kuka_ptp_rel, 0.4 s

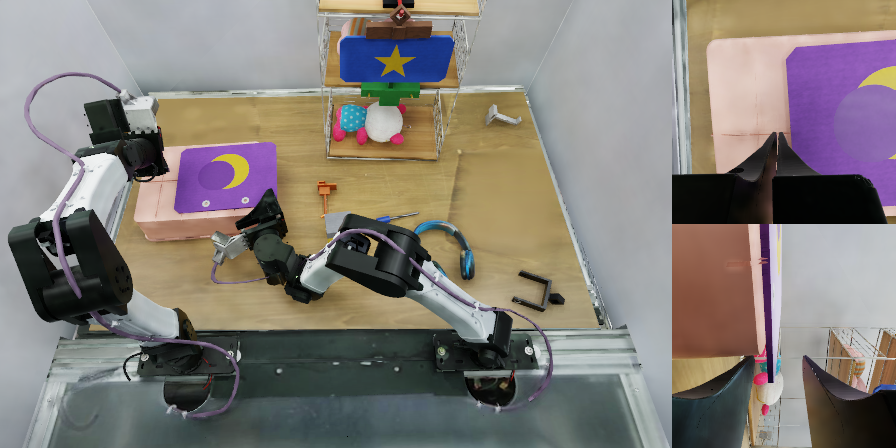R joints 70 140 74 65 48 -89, 329 147 94, 93 37 -2, 2 0 100, 41. L joints 13 88 64 -21 9 9, 398 384 147, 71 2 -70, 3 -100 0, 0. Camera -167 -19 861, 49 2 -87, -1 -100 -2

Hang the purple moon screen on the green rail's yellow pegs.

R: PTP_REL {A1 0.01, A2 0.42, A3 -0.04, A4 0.91, A5 -0.06, A6 -0.50}
R: GRIP(40.0)
